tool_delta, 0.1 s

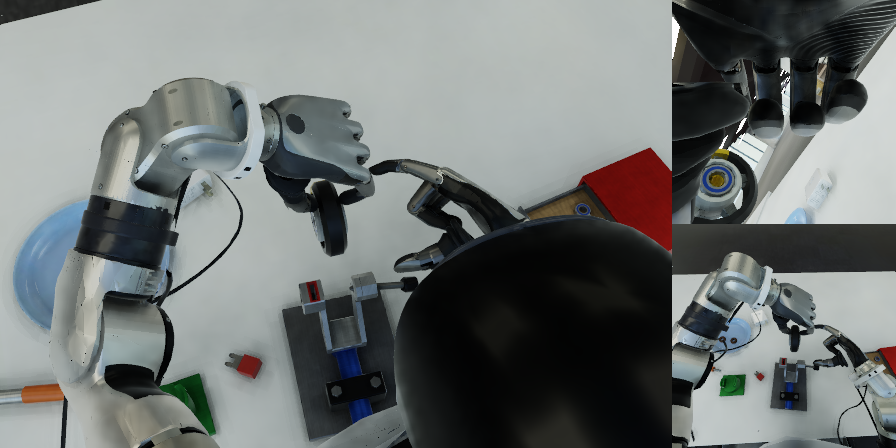R 54 554 323, -96 18 -22, 25 17 -95, 80, tips -15 -45 139, -18 -143 131, 5 -76 88, 19 -80 85, 30 -85 75. L -7 511 321, 0 100 -1, 96 0 26, 19, tips -1 79 134, -3 112 133, 7 79 84, 22 81 85, 36 82 77. Camera 714, 0 86 50, 100 0 0

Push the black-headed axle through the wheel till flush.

R510514479501496504497t500499500l500500500 L474499515500500502481r500500500
